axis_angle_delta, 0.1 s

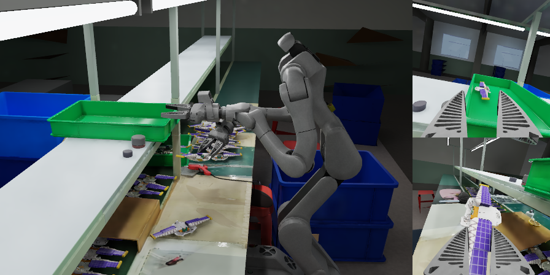R 373 27 283, 37 86 -35, 93 -35 11, 50. L 535 84 505, 100 -3 -2, -2 -98 18, 72. Camera 104 1778 1013, 14 -93 -34, -99 -15 0

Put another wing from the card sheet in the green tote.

right position: 0.2 -0.5 3.5; rotation: 0.65 -0.33 -0.68 2.9; gripper: 0.8
left position: -3.5 1.0 -0.2; rotation: -0.45 -0.78 0.44 1.2; gripper: 7.4
